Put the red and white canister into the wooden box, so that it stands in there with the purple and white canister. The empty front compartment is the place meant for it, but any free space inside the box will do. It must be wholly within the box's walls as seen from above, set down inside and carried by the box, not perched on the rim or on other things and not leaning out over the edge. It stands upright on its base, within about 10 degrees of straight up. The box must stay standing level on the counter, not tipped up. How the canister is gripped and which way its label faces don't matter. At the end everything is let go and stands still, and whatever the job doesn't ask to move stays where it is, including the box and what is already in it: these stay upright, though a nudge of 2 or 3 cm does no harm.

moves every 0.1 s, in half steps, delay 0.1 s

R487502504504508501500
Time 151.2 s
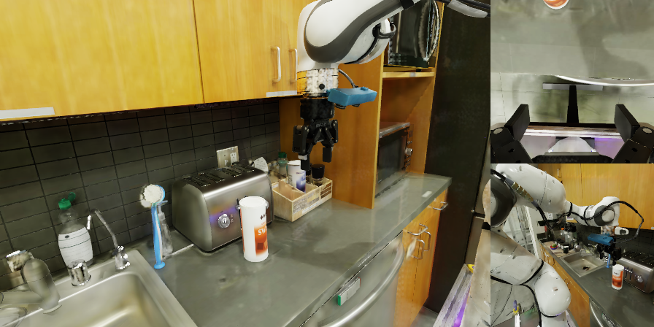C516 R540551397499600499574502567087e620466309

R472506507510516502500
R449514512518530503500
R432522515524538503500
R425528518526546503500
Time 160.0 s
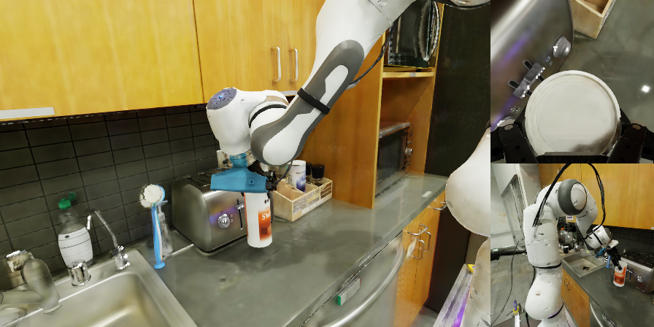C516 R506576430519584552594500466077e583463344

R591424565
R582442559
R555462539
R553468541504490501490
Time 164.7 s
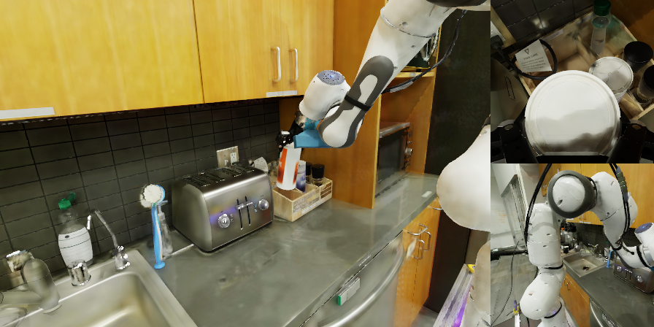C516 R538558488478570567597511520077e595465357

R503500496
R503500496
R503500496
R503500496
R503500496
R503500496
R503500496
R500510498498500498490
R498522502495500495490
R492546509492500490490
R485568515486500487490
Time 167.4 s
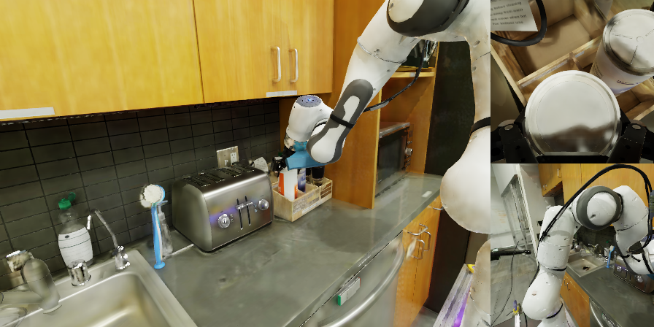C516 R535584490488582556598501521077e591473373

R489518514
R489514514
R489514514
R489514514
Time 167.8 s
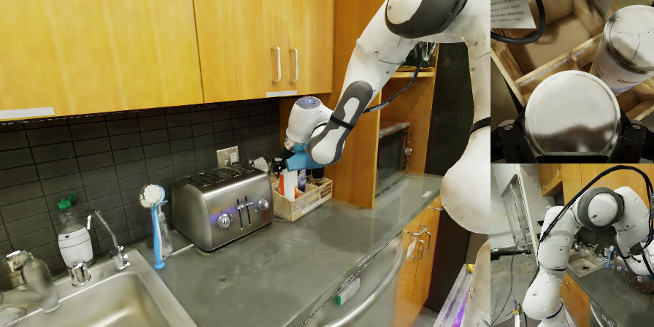C516 R535585490488582556598501520077e591473374

R489514512
R492510509
R497506506
R500504502
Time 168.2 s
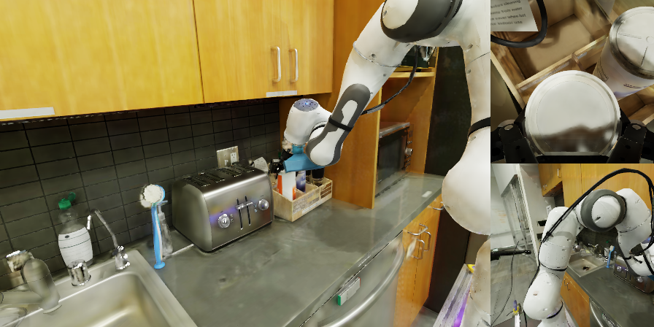C516 R533586492488582556598501520077e590474376

R502504498
R503504496
R503504496
R503504496
R503504496
R503504496
R505504497
R505504497
R505504497
R505504497
R505504497
R505504497
R505504497
R505504497
R505504497
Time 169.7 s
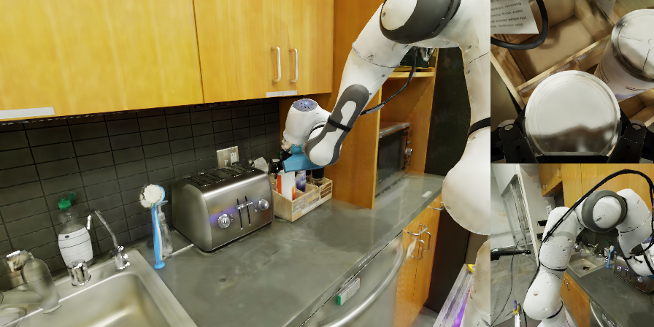C516 R533586493488582556598501519077e590475376

R505504497
R505502497498500498514
R505502497498500498511
R505500497498500498511
R496494497500498500506
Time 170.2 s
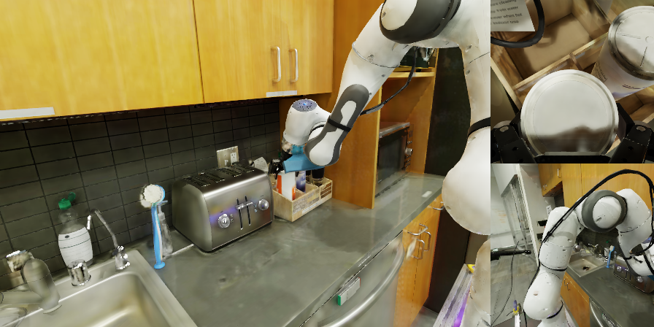C516 R534587493489582556598500519082e590475376

R493468482
R496446469
R502416437
R511392412
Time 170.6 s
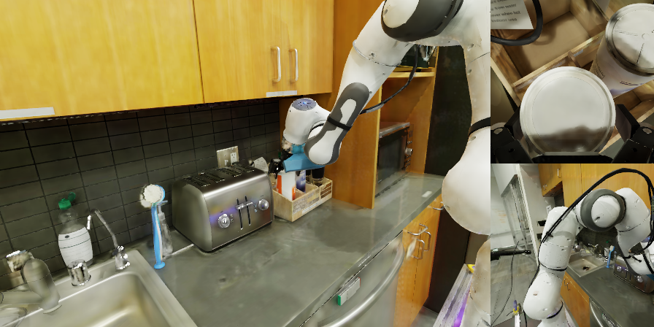C516 R534585491490583555598500518087e590473373

R518388385
R526392367
R525424393
R522452427
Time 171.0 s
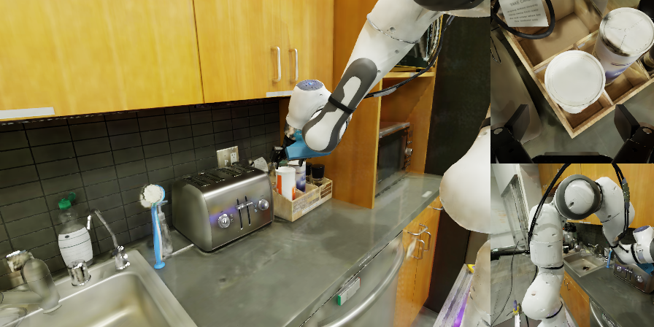C516 R535572478489583555598501518087e592466358

R516474462
R509486485
R500490500
R493490507503498505500
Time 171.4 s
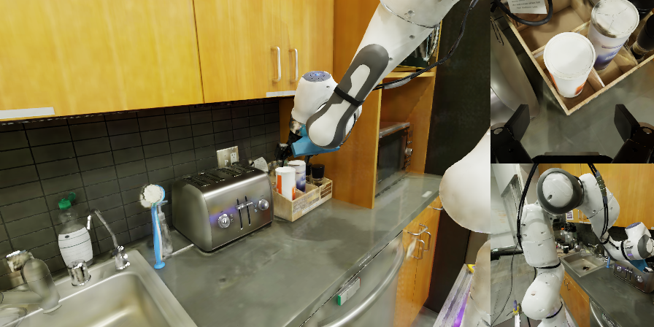C516 R538568470491583555598499518087e593462347

R488490508503498505500
R491494506
R493496505
R495498505
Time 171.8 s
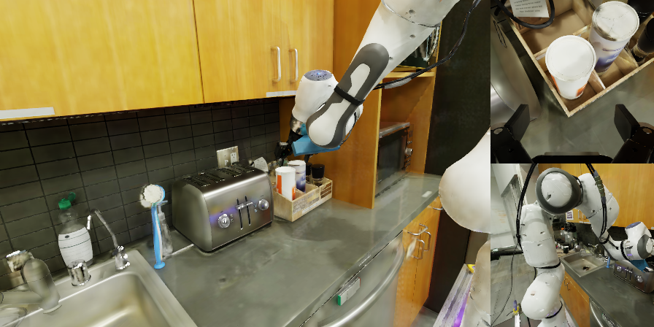C516 R538567471489582556598500519087e593462347

R497500504
R497502504
hold
hold
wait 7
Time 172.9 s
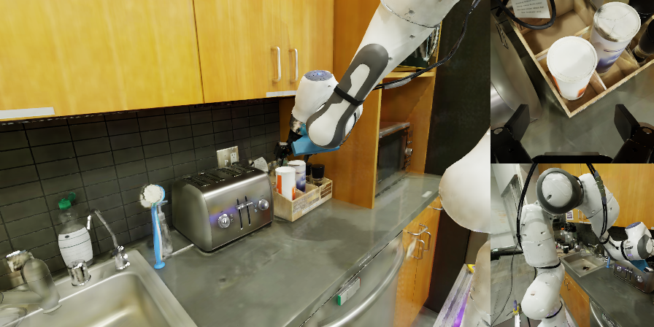C516 R537567471489582556598500519087e593462347

hold
hold
hold
hold
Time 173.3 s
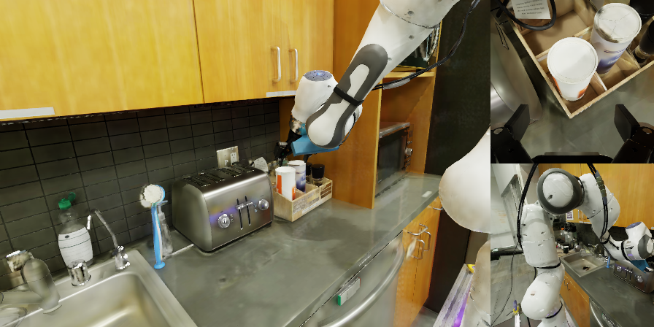C516 R537567471489582556598500519087e593462348

hold
hold
hold
hold
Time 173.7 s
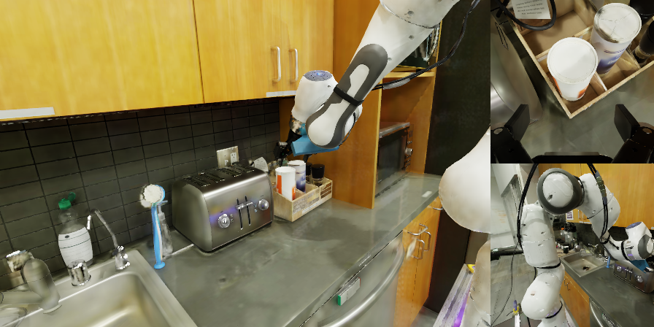C516 R537567471489582556598500519087e593462348

hold
hold
hold
hold
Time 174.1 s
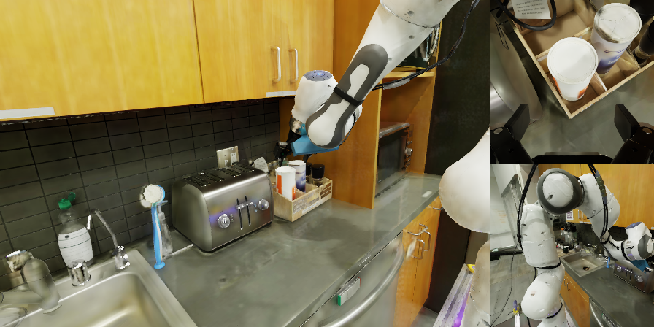C516 R537567471489582556598500520087e593462348

hold
hold
hold
hold
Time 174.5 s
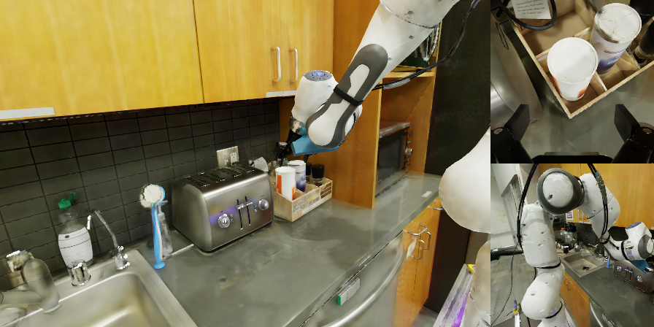C516 R537567471489582556598500520087e593462348

done
